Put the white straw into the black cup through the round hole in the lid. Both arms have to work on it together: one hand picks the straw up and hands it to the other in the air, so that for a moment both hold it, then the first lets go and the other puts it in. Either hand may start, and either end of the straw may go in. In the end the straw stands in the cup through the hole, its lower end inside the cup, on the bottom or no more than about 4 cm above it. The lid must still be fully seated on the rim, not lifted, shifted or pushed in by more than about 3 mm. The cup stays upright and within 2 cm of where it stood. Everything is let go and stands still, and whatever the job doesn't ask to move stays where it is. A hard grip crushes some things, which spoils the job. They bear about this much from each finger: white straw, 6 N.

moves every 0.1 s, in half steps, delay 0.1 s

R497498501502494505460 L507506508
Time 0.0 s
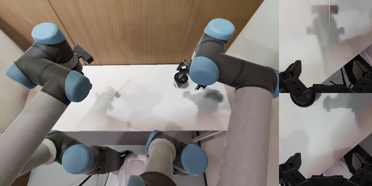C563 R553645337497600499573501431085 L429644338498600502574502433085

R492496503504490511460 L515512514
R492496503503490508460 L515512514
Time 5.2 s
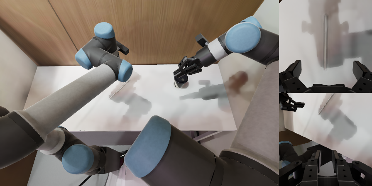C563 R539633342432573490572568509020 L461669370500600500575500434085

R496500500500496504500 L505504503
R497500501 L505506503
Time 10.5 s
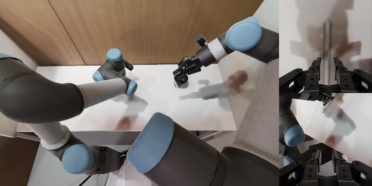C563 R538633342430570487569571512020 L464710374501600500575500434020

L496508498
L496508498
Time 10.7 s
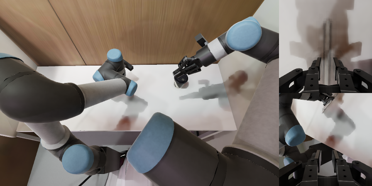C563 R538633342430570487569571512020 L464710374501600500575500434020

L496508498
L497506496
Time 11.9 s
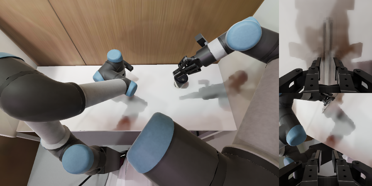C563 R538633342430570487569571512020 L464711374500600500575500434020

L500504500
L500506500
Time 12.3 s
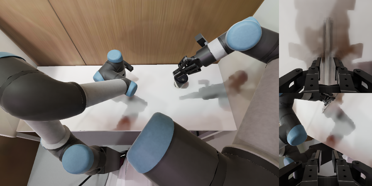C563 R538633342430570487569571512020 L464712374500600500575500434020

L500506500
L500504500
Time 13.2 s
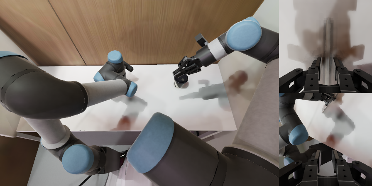C563 R538633342430570487569571512020 L464714375500600500575500434020

L500504500
hold
hold
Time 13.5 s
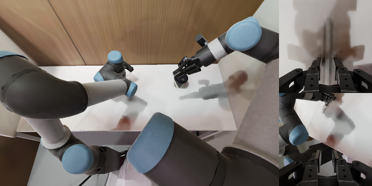C563 R538633342430570487569571512020 L464714375500600500575500434020

hold
L501502498
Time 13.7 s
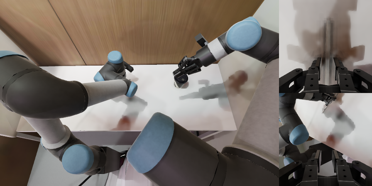C563 R538633342430570487569571512020 L464714375500600500575500434020

L500502500
L500502500
L500502500
L500500500
hold
L500498500
L501496498
L501494498
L501494498
L500496500
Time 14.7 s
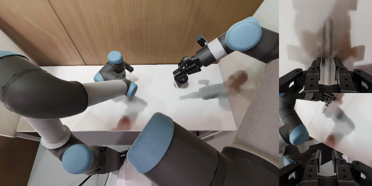C563 R538633342430570487569571512020 L464714374500600500575500434020

L500494500
L502494501
L502496501
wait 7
L500498500500500500488
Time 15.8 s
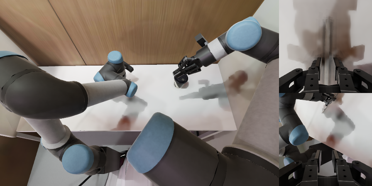C563 R538633342430570487569571512020 L464714374500600500575500434020

L500498500500500500488
L499498502500500500488
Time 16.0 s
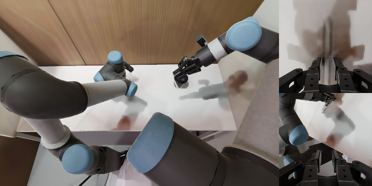C563 R538633342430570487569571512020 L464714374500600500575500434015

hold
hold
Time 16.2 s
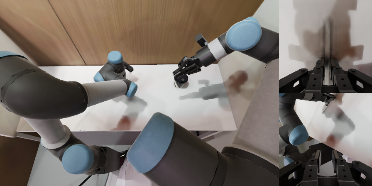C563 R538633342430570487569571512020 L464714374500600500575500434009

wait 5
L506476496502502496500
L511454492503504495500
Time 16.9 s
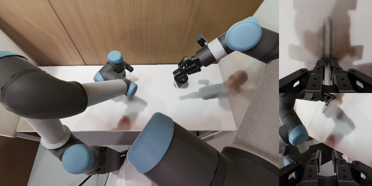C563 R538633342430570487569571512020 L464713374500600500575500434008

L537424476510514485500
L558412460513522478500
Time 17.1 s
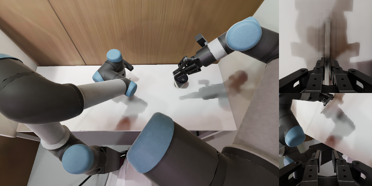C563 R538633342430570487569571512020 L465708374503600501574499433008

L581406446517528471500
L584410444516528468500
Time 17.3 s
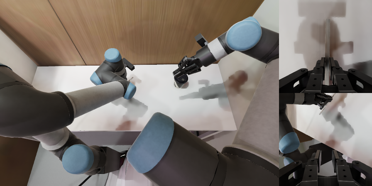C563 R538633342430570487569571512020 L471700370511599506569497427008

L585416442516530468500
L585414442518530469500
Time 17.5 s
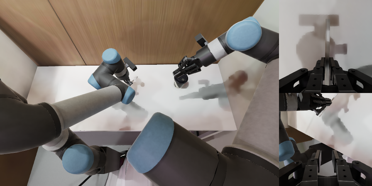C563 R538633342430570487569571512020 L479692365521597510562494421008

L586414440517530471500
L587414438517528471500
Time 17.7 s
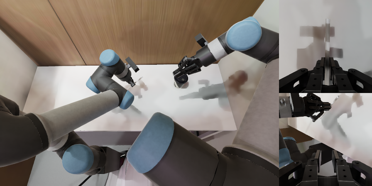C563 R538633342430570487569571512020 L486684360531594513553494416008

L584416439515528470500
L584416439517528471500
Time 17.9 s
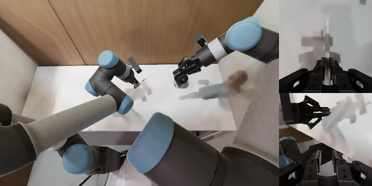C563 R538633342430570487569571512020 L494676355541590514545494411008

L584416439518530469500
L585416437517530471500
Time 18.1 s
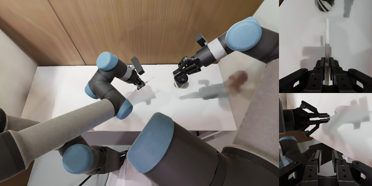C563 R538633342430570487569571512020 L502668350551585515537495407008

L584416439515530470500
L584416439515528470500
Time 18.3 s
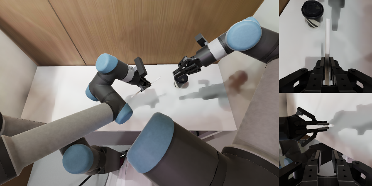C563 R538633342430570487569571512020 L509660345560579515528497404008

L554446460511518479500
L524478479504508491500
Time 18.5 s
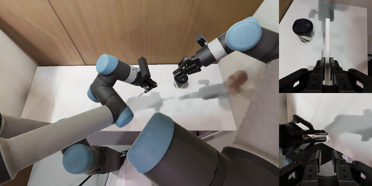C563 R538633342430570487569571512020 L516652340568572513519499402008

L500504496
L501504498
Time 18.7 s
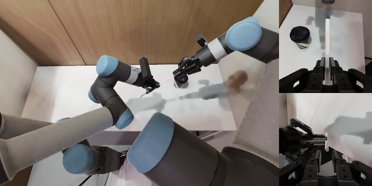C563 R538633342430570487569571512020 L518651339570570513518500402008

hold
hold
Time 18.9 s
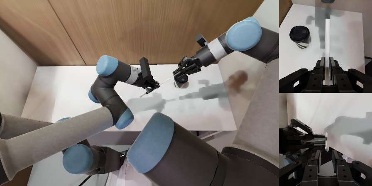C563 R538633342430570487569571512020 L518651339570571512518500402008

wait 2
L513488500
L525474504
L538458505
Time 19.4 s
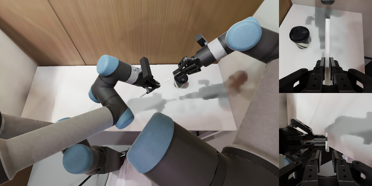C563 R538633342430570487569571512020 L519650339570571512518500402008

L541454507
L538460505
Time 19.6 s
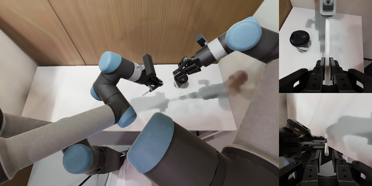C563 R538633342430570487569571512020 L522646339570571512517500402008

L529470505
L514486503
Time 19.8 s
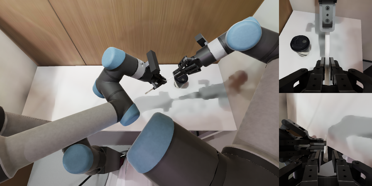C563 R538633342430570487569571512020 L526642340570571512517500402008

L506494501
hold
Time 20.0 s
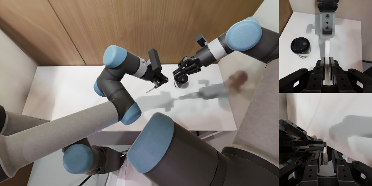C563 R538633342430570487569571512020 L527641340570571512517500402008

hold
L502502501
L504504502
L504504500
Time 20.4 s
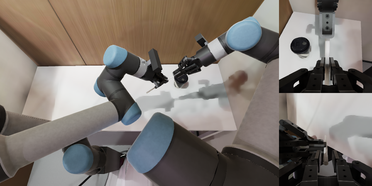C563 R538633342430570487569571512020 L527641340570571512517500402008

R500500500500500500488
R500500500500500500488
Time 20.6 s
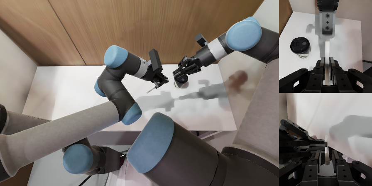C563 R538633342430570487569571512020 L527641340570571512517500402008

R500500500500500500489
R500500500
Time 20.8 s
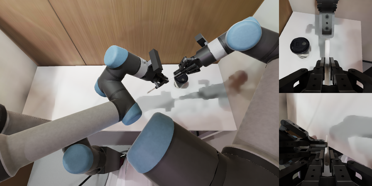C563 R538633342430570487569571512009 L527641340570571512517500402008

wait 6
L500498500
L502498501
L502496501
L502496501
L502496501
L502496501
L502496501
L502496501
L502496501
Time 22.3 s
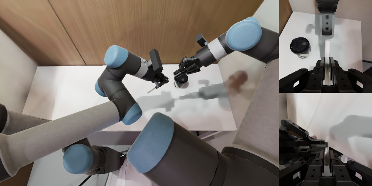C563 R538633342430570487569571512009 L528641340570571512518500402008

hold
hold
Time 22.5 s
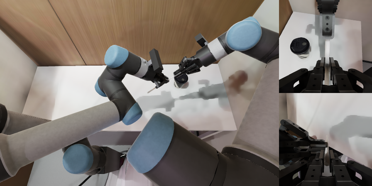C563 R538633342430570487569571512009 L528641340570571512518500402008

hold
hold
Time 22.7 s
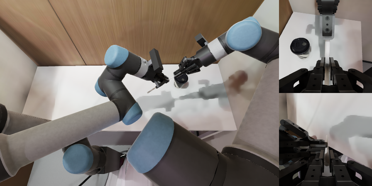C563 R538633342430570487569571512009 L528641340570571512518500402008

hold
L500500500500500500515
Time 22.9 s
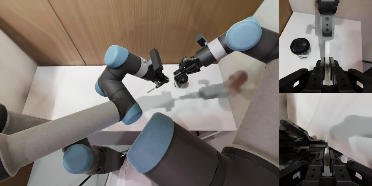C563 R538633342430570487569571512009 L528641340570571512517500402008

L500500500500500500515
L500500500500500500515
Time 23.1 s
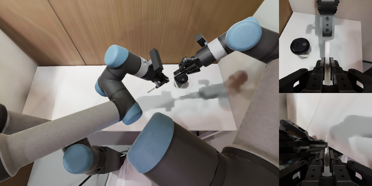C563 R538633342430570487569571512009 L528641340570571512517500402015

hold
hold
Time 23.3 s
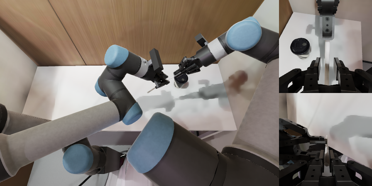C563 R538633342430570487569571512009 L528641340570571512517500402023

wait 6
R508502511502500492500 L492494498
R517504520503500486500 L486486497
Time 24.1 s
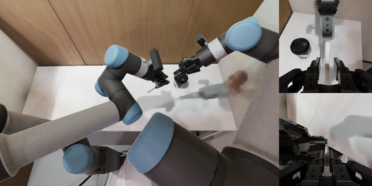C563 R538633342430571487570571512009 L528641340570571512517500402023

R517504520503500486500 L484486496
R517504520503500486500 L483484498
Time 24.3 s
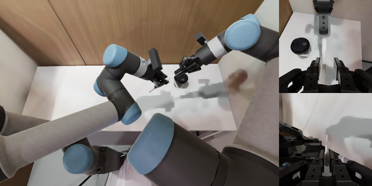C563 R539633344434574488573567513009 L526640340570571512517500402023

R518504522504500484500 L483482498
R524504528504500479500 L479478498
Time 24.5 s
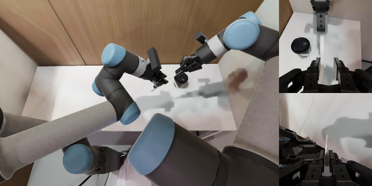C563 R541634345437577489576564513009 L525639340570571512517500402023

R524502528504500479500 L479478498
R520502523504500484500 L480482499
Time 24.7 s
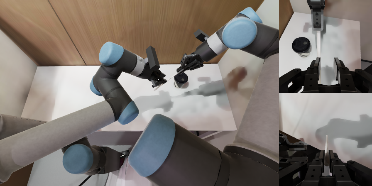C563 R543634348442581490580559514009 L524637340570571512517500402023

R520502523504500484500 L481480497
R521504524504500484500 L481480497
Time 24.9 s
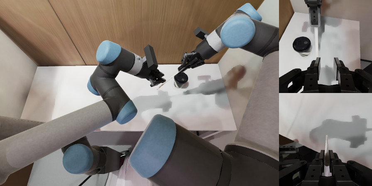C563 R545634350446584490583555515009 L522635339570571512517500402023

R524504528504500479500 L479476498
R524504528504500479500 L478478500
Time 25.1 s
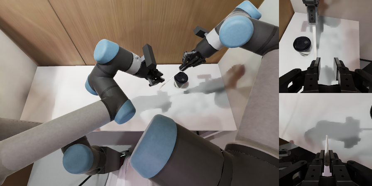C563 R546635352451587491585550515009 L520634339570571512517500402023

R519502525502500483500 L480478499
R519502525504500484500 L482480500
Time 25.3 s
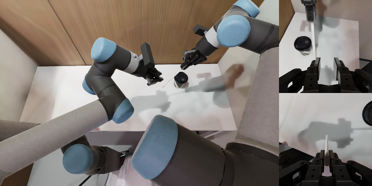C563 R548635354457590492588544516009 L519632339570571512517500402023

R521502526504500484500 L482478500
R524504528505500480500 L478478500
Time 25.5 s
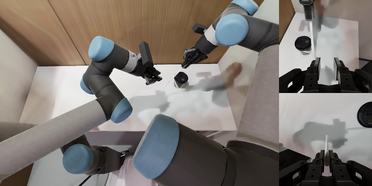C563 R550635356461592493590540516009 L517631339570571512517500402023

R524504528504500479500 L479476498
R520504523503500481500 L480480499
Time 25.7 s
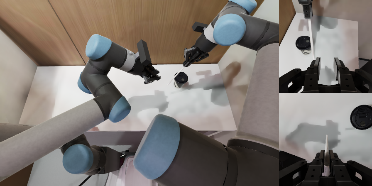C563 R552636358466594494593534517009 L516629339570571512517500402023

R520502523502502483500 L489486499
R518502522503502486500 L493494501
